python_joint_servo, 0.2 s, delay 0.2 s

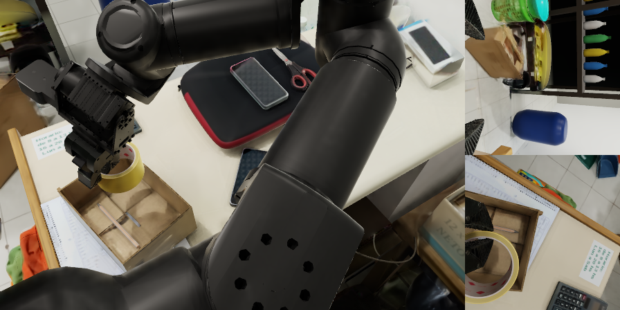R joints -117 -61 111 -129 -150 44 -56, 370 -145 161, 30 16 -94, 47 -88 0, 10. L joints -2 11 2 -119 10 42 -6, 594 234 95, 95 -15 -27, -15 -99 0, 95. Camera -89 -157 723, 53 -31 -79, -51 -86 0
right.servo_j([-2.045, -1.066, 1.931, -2.244, -2.619, 0.764, -0.980])
right.gripper.move(0.010)
left.servo_j([-0.030, 0.189, 0.042, -2.079, 0.172, 0.724, -0.111])
left.gripper.move(0.095)

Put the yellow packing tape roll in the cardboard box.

right.servo_j([-2.016, -1.064, 1.938, -2.250, -2.583, 0.740, -0.969])
right.gripper.move(0.000)
